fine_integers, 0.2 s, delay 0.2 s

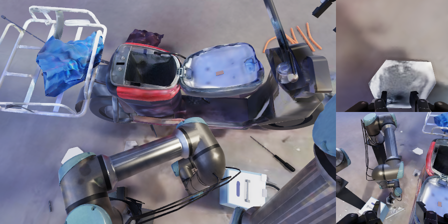R 538 -238 1036, -36 46 -81, 86 50 -10, 62. L 259 -50 16, -36 -22 -91, 53 -85 0, 40. Camera 93 28 1397, 41 16 -90, 17 -98 -9
53824,-23756,103637,-13080,-21819,-2927,6173,25943,-4980,1618,28438,8180,-6300,4009

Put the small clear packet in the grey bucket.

53808,-23741,103664,-13083,-21811,-2928,6191,28117,-2859,1609,29548,5882,-5872,4047
